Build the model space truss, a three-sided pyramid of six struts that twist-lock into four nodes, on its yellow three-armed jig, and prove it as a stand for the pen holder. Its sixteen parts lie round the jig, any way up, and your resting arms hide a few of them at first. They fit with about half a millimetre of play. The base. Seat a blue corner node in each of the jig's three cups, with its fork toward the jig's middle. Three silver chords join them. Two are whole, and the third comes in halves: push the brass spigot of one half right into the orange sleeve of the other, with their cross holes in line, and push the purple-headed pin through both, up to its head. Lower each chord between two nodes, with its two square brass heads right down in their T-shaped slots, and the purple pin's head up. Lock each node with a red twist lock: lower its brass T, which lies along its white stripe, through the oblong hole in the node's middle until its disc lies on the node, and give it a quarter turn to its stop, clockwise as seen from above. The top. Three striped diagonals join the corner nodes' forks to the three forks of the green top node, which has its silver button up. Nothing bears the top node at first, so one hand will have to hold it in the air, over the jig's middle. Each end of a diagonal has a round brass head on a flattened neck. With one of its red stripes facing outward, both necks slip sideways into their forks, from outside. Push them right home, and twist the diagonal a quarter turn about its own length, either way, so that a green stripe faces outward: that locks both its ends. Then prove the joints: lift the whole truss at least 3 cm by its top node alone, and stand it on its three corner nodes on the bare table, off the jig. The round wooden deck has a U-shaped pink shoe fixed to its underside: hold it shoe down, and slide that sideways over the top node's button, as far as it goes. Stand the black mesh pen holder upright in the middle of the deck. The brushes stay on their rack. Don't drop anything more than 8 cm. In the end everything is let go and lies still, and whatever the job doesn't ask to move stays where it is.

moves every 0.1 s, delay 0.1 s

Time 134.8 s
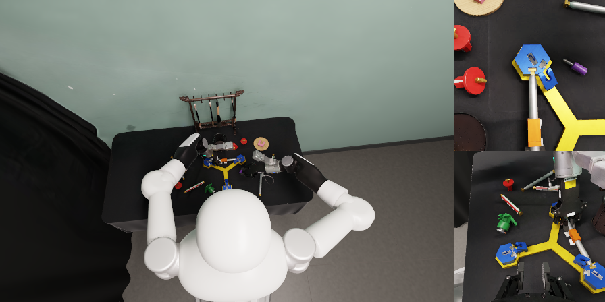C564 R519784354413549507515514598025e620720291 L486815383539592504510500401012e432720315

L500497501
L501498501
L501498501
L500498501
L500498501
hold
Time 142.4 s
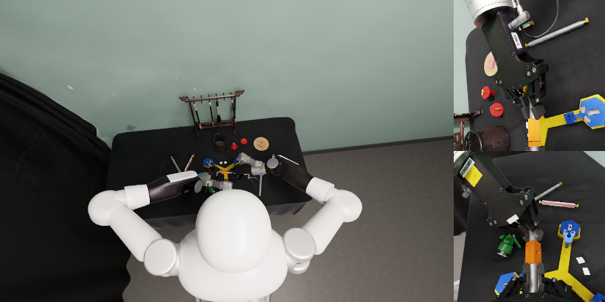C564 R501786353411545506513513598012e613725298 L488787357546573551488562422012e392706293

R501500500500500500489
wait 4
R501500500
R502500500
R505500499
R507500499
R509501499
R510501498
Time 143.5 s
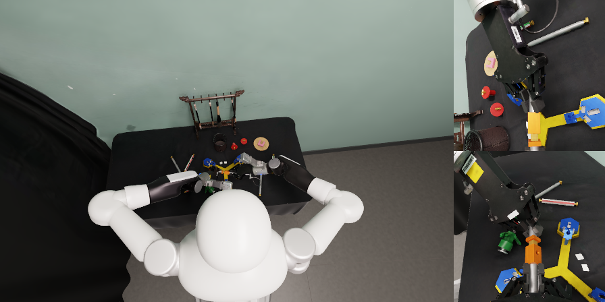C564 R504786353411545506513513598012e615725297 L488787357546573551488562422012e392706293

R511500498
R510500498
R507500498
R502499498
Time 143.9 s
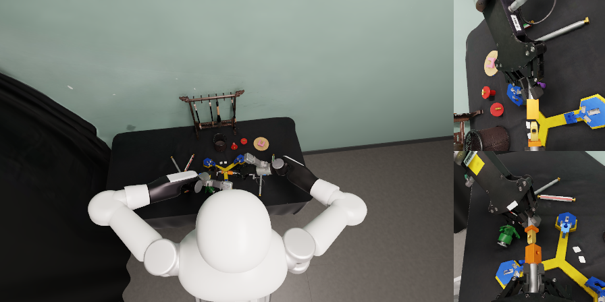C564 R508787352411546507514513598012e616724295 L488787357546573551488562422012e392706293

R503499498
R505499498
R506499498
R504499497
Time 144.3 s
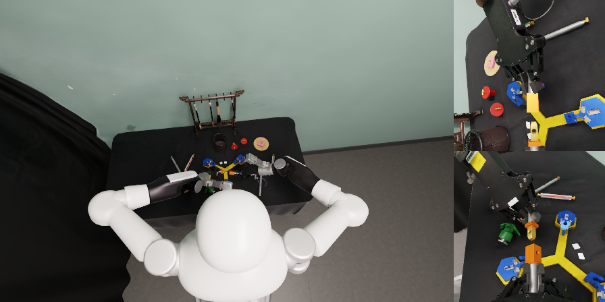C564 R510787352411546507514513598012e617724294 L488787357546573551488562422012e392706293

R502500498
R499499498
R498499498
R499499499
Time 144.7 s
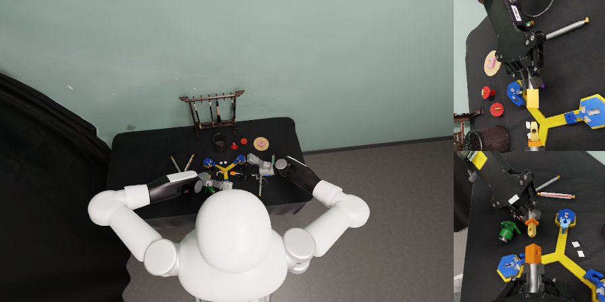C564 R511787352411546507513510599012e618723293 L488787356546574549488560421012e393705294

R499499499
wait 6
R499499500508499498490 L500500499494500501490
R498498500515498497490 L500501499487500502490
R499497500516499497490 L500497504487500502490
R500498500515501497490 L500497504487500502490
R500499499514501497490 L500497503486500502490
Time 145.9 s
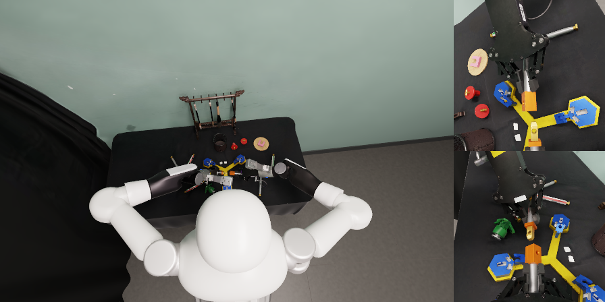C564 R510786352413547517513487598012e620722291 L488787355544584531486540410012e396703297

R500500498514501497490 L500497504486500502490
R499500499514501498490 L500498504487500502490
R499500498514500498490 L500498503487500502490
R499501499514500497490 L500498503486500503490
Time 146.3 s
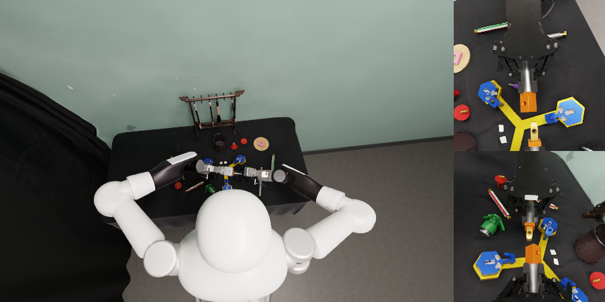C564 R510785352415545527512468594012e622722288 L488787354542590514485522404012e400701301

R498501499514501497490 L500498504486500503490
R497500499514501497490 L501499503487500502490
R497500498514500497490 L500500502486499502490
R497500499514500497490 L499500502486500502490
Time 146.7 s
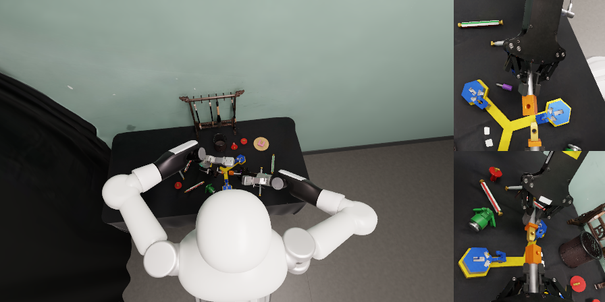C564 R508785352417541537511447584012e622723287 L488786354540592494485500401012e408699307

R497501499513500497490 L499501502486500503490
R498501499507500499490 L499502501492499502490
R499501499 L500502501
L499502500
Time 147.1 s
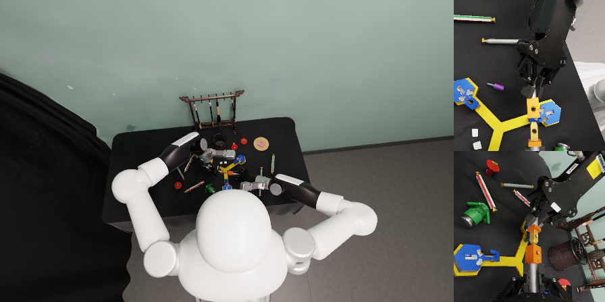C564 R508785352417538542510438577012e622723286 L488786355538591483485488402012e413700310

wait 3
R498500500499502500490
R496500500499504500490
R492499499
R492499499
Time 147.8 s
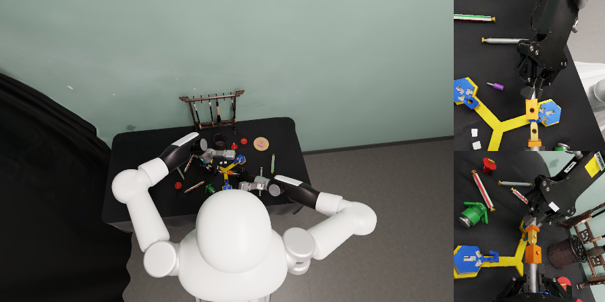C564 R506785352419539544513438578012e622724287 L488787355538591483485488402012e413700310

R493498500
R493498501
R495498501
R498499501
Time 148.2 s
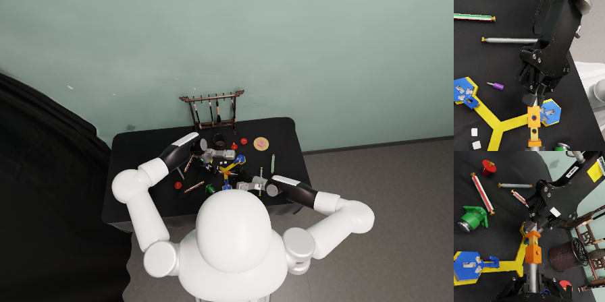C564 R504785352419538544513438578012e621725288 L488787355538591483485488402012e413700310

R499499500
hold
R497499501
R494499501
R493499501
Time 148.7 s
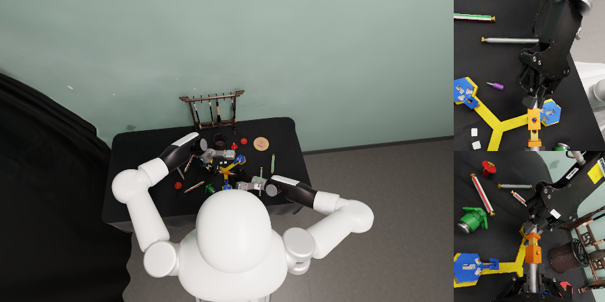C564 R503785352419538544513438578012e620725289 L488787355538591483485488402012e413700310

R493499501
R494499501
R494499500
R494499500
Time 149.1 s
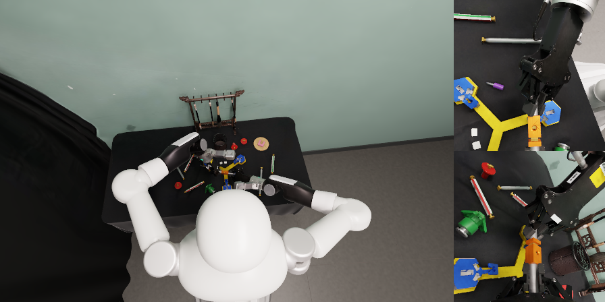C564 R501785353419538544513438577012e619726290 L488787355538591483485488402012e413700310

R493499501
R495499500
R497499500
R498498499
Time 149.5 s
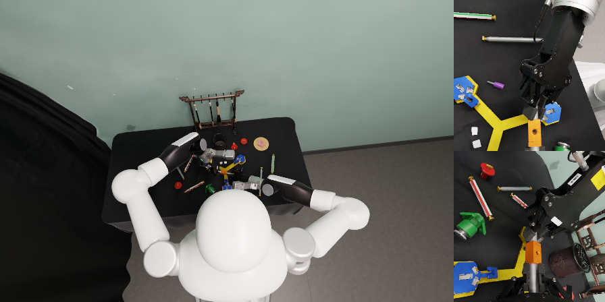C564 R500785353419539544513438577012e618726291 L487787355538591483485488402012e413700310

R498498499
R498498499
R498498499
R498499499
R498499499
R498499499
R499499499
R499499499
R498499499
R498499499
R499499499500500501514
R499499499500499501509
R499499500500499500506
R503502502
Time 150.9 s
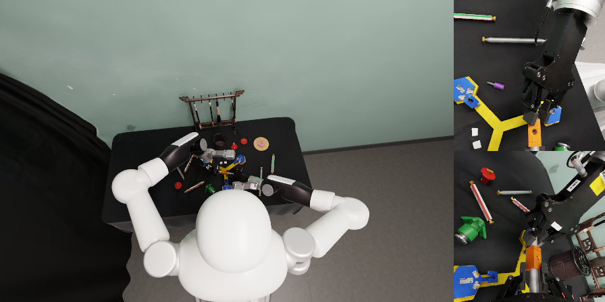C564 R499784352418538544513438578020e619726291 L488787355538591483485488402012e413700310

R503502502
R502502501
R511493493
R521485485
R520484485
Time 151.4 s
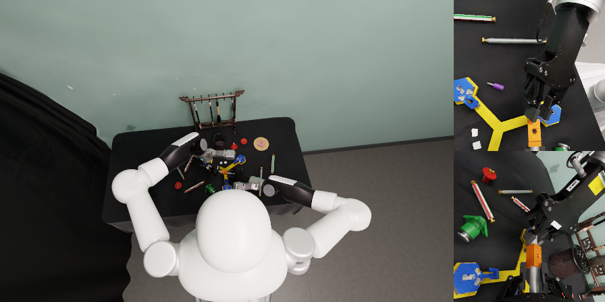C564 R503782350418538543513438578020e621724288 L488787355538591483485488402012e413700310

R525491495494506500500
R532495503489510501500
R524495505494507501500 Le503494501
R523498508493508501500 L499509513501497500490e508499504
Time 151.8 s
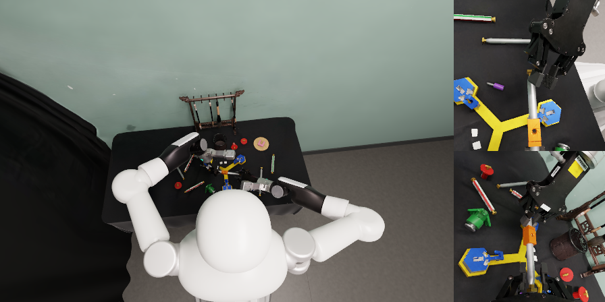C564 R514780349423543547522448583020e627719279 L488787355539591483486488402012e414700311

R528500509488510501500 L498517527503494501490
R521499508493507500500 L498514518502495500490
R521498509494508501500 L499514517502495500490
R528500510489511501500 L499517526503493500490
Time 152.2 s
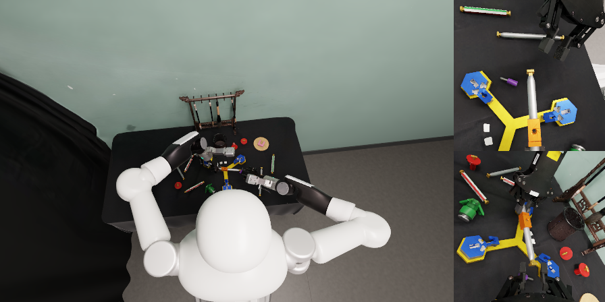C564 R522780352428548550532459586020e629717276 L487792363539592489492491401012e417702312

R521499509493507500500 L500513518501495499490
R521498510493507501500 L500513518501495499490
R529501511489511501500 L500517527503493499490
R523500510494508500500 L501513518502495500490
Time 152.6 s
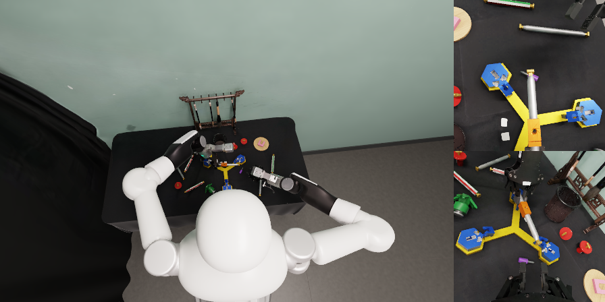C564 R533781356435556551544473586020e630714272 L486799373540592496501495400012e422707314

R522499509493507501500 L501513517502495500490
R530501511488511501500 L500517527503493499490
R524499511493508500500 L499513518502495499490
R519498509495506501500 L501514509
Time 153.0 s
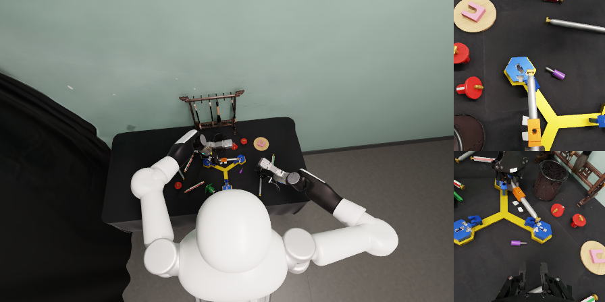C564 R541781359439562550553485583020e631713270 L486804381540592501508498400012e427712315

R522500508492508501500 L501516509501498500490
R524499510492508500500 L500518508
R513498507496505500500 L499511505
R511498506498504500500 L500505501
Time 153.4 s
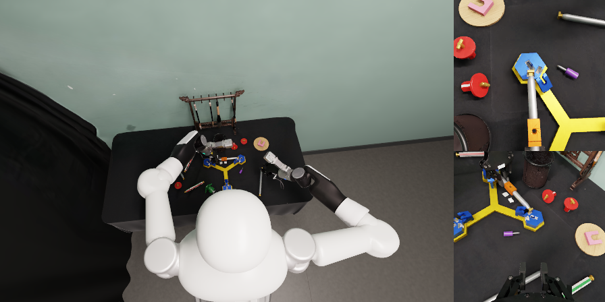C564 R548782362444566549561493579020e631712269 L486809383540592502509498400012e430716315

R512499505496504500500
R513499506496504500500
R509499505498504501500
R508499504498503501500
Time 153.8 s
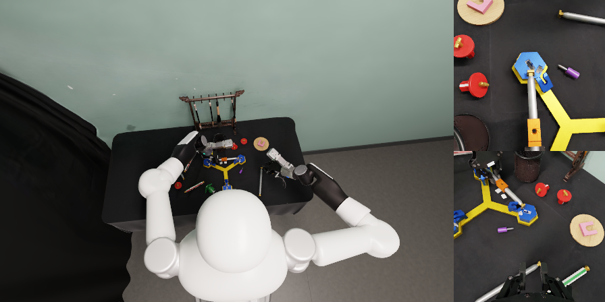C564 R552782363445568549564497576020e631712269 L486810383540592502509498400012e430716315

R509500504497503500500
R509499504497503500500
R507499504498503500500
R505499503
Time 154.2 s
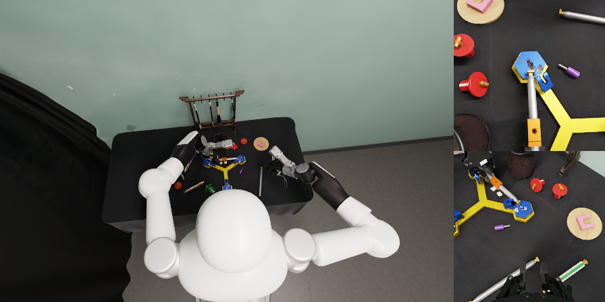C564 R554782364447570548567500574020e631712269 L486810383540592502509498400012e431716315

R502499502
R502499502
R502499502
R501499501
hold
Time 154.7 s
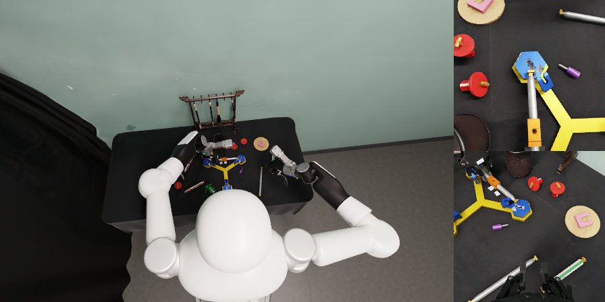C564 R555782365448570548568500574020e631712269 L486810383540592502509498400012e431716315

hold
L500503500500500498490
L499505500500501497490
L499507498
L499506499
L500505499
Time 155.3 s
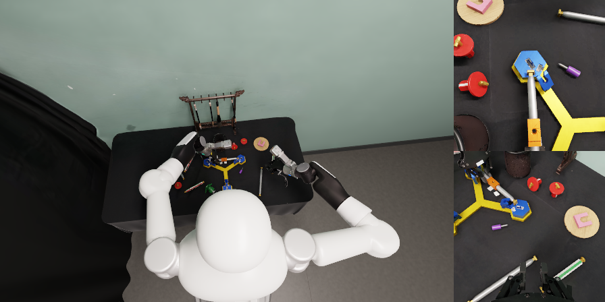C564 R555782365448570548568500573020e631712269 L486811384542591502508499400012e431718315

L500505499
L500504499
L500502499
L500502499
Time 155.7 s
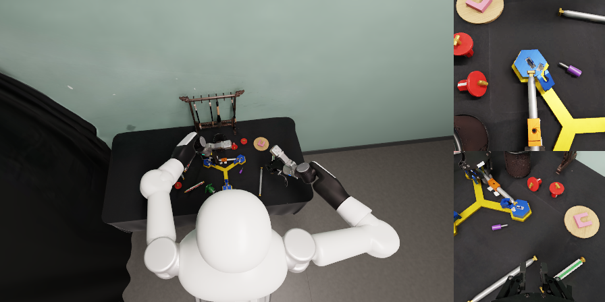C564 R555782365448570548568500574020e631712269 L486812383543590502508498400012e431719315

L500502499
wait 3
L499502499500500498490
L499503499500500497490
L499501500
L499500501
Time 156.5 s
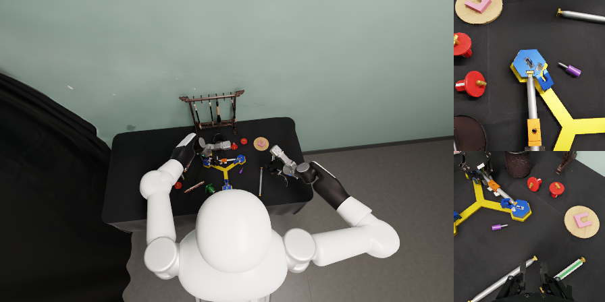C564 R555782365448570548568500574020e631712269 L486813383545589502508498400012e431719315

L500499501
hold
hold
L500499499
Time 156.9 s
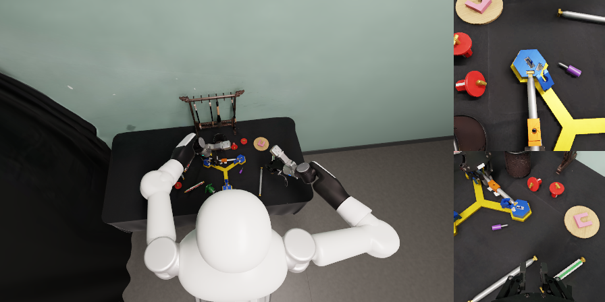C564 R555782365448570548568500574020e631712269 L486813383545589502508498400012e431720315

hold
L499499499
L499498501
L500498501
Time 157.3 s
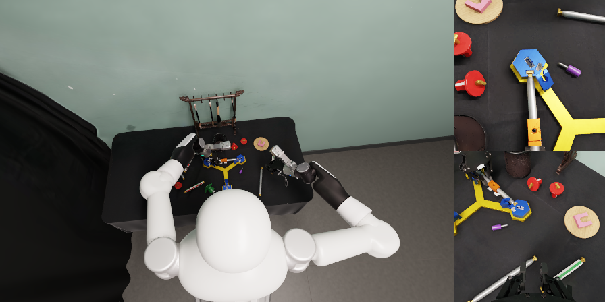C564 R555782365448570548568500574020e631712269 L486813383545589502508498400012e431720315

hold
hold
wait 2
L500502500500500499490
L500504500500500498490
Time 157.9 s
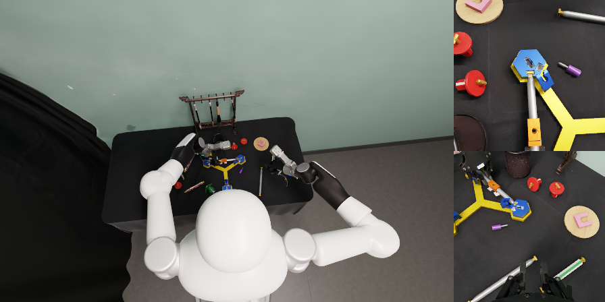C564 R555782365448570548568500574020e631712269 L486814383546589502508498400012e431720315

L500504499
L499502499
hold
hold
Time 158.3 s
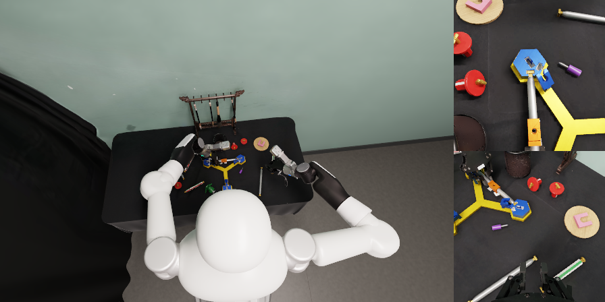C564 R555782365448570548568500574020e631712270 L486814383546589502508498400012e431721315

R495503500501494495508 L500501500499500500514
R490506499501487490508 L500501500499500500509
R486506500501485489505 L496487500500500500507
R487507501502486489500 L492473499
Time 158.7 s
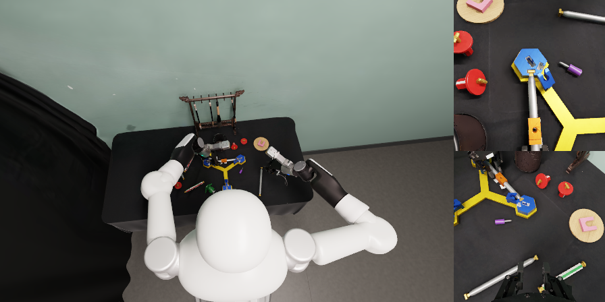C564 R552784364450575542556491583027e630713274 L486813382546589501508497400020e428719314

R486508500502486489500 L483466500501497499500
R486508499502486489500 L479469495502494497500
R491504500501492493500 L485482496501496498500
R492505500501492493500 L483486493501494497500
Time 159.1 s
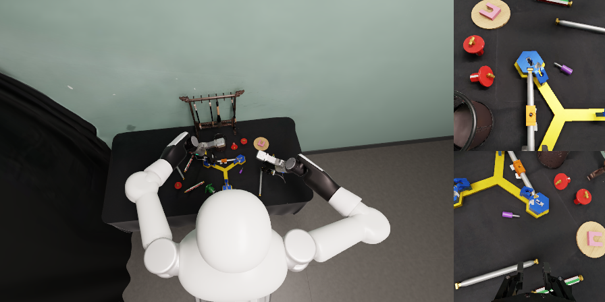C564 R547786364454581536539482590027e627713281 L478802382548588506514499401020e416712311

R491507500501488490500 L478484488502490496500
R492505500500492493500 L478488492501492497500
R492504501501492493500 L481487491501492497500
R491508499501488490500 L477484488502489496500
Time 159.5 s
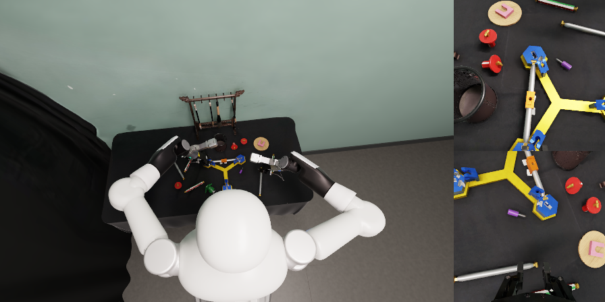C564 R544788364459586532523476594027e624713287 L471797377550585514526501403020e403709303

R491505499501491494500 L479487492501492497500
R492505500501492493500 L480488492501492497500
R492507500501489490500 L477484489502489495500e470502469
R491505500501491493500 L480488491501492496500e477503474
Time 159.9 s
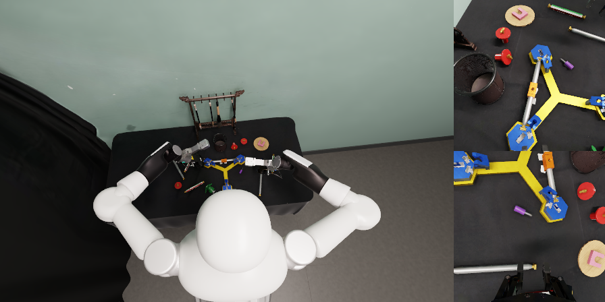C564 R540791363466590528504472596027e620712293 L461791373552581525541502409020e391708292

R492505500501491493500 L480490490501492497500
R491507499501488490500 L476487487502489496500
R491504500501491493500 L480490491501492497500
R492505500501491493500 L480491490501492497500
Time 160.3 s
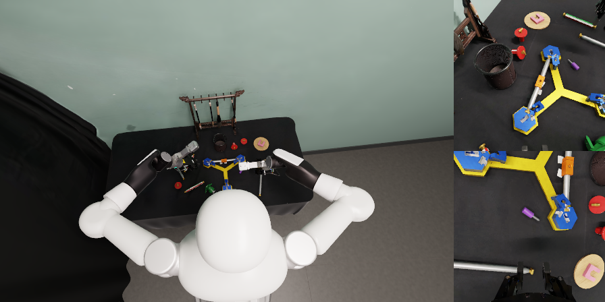C564 R537793363472593525488470595027e615711300 L453786368552578534552502415020e383707280

R491508500502488489500 L476488488502489495500
R491505500501492493500 L479494491501492497500
R492504500501492493500 L480496490501492497500
R492507500501488489500 L475493487502489495500
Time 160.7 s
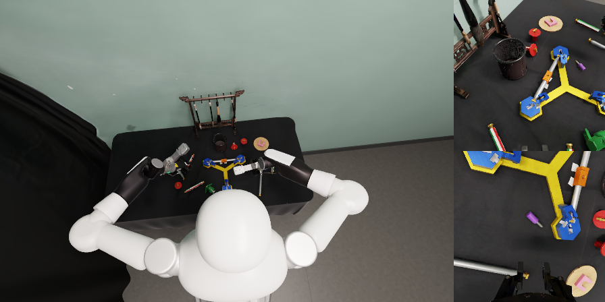C564 R533795363480595524470471591027e609709306 L444782364551574544564502423020e378707267

R486508499501485488500e478498520 L467497484502487495500
R487508500502485488500e477498519 L468500485502487495500
R487509499502486488500 L481502490501492497500
R488508499502486488500 L494504495
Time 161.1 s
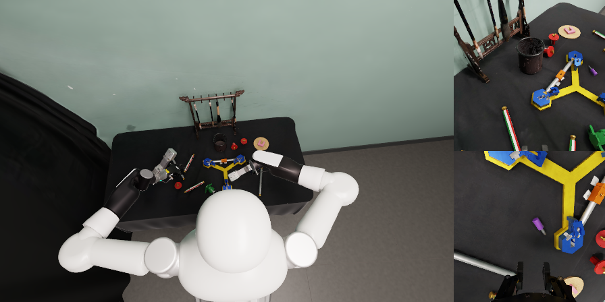C564 R528798362492597524447475581027e599707313 L434781359547570553574501433020e375706257

R487507500502485488500 L501502499
R488508500502485487500 L501502499
R488507500502486487500 L501502499
R488507500502486488500 L500502499
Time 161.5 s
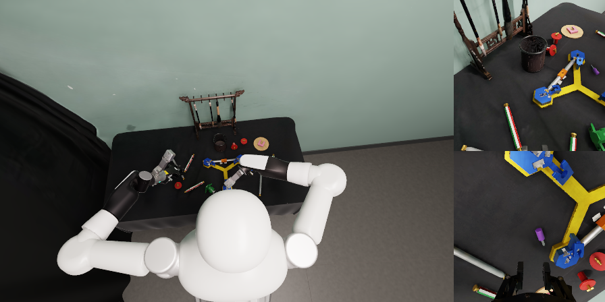C564 R524800362502596527430483569027e590705318 L434782359547570553574501433020e375706256

R488507500502487489500
R491506500501489490500
R493505501501491492500
R497503502501495495500e484490504
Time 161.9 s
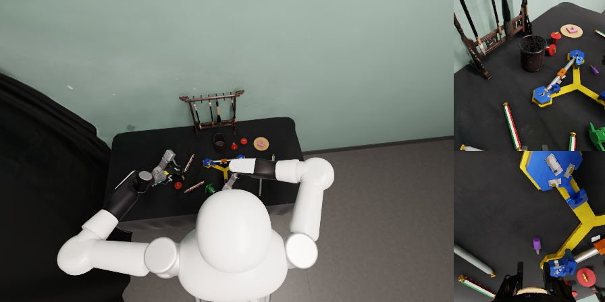C564 R519803362510595530417491556027e580703321 L435782359548570553574500433020e375706256

R497503500501495496500e484489503
R496501503502494494500
R495503501501493493500
R495504501501493494500
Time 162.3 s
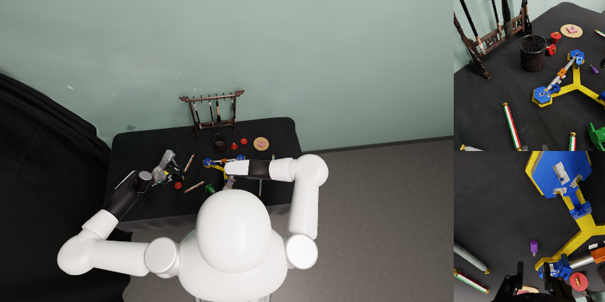C564 R517804361515593532412497548027e573700323 L434782359548570553574500433020e375706256

R497502501501496496500
Re492494501
R501500502e495494500
R502500503
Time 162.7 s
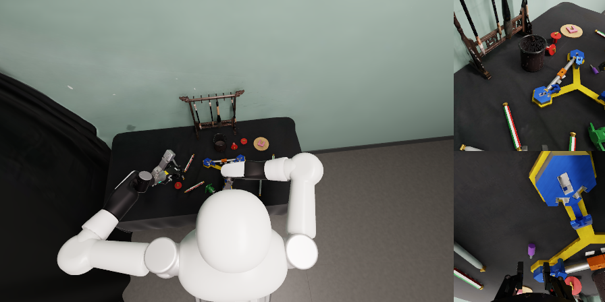C564 R516804361516593533411499545027e570699323 L434782359548570553574500433020e375706256

R502500501
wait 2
R503510504
R504518507
R504520505
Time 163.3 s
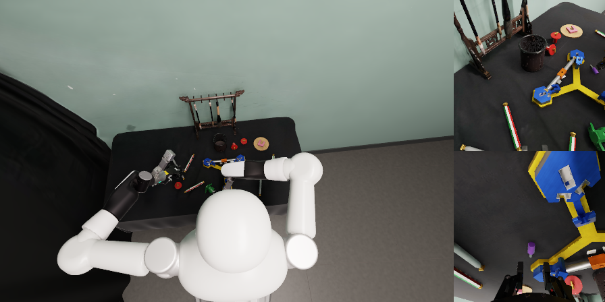C564 R518808364516593534411499546027e569701323 L434782359548570553574500433020e375706256

R502516503
R502513502
R501509501
R501508501
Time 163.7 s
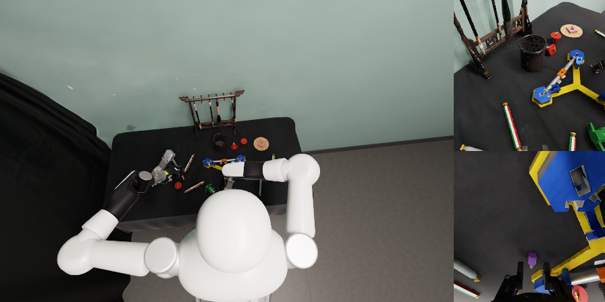C564 R519813365517593534411499546027e568704324 L434782359548570553574500433020e375706256

R500508502
R501508502
R501508502
R501508501
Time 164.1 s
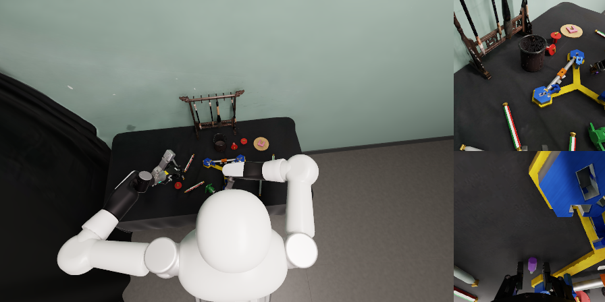C564 R519815366517593534411499546027e568706324 L434782359548570553574500433020e375706256

R500505500
R500502500e503506500
Re503505500
R500502498
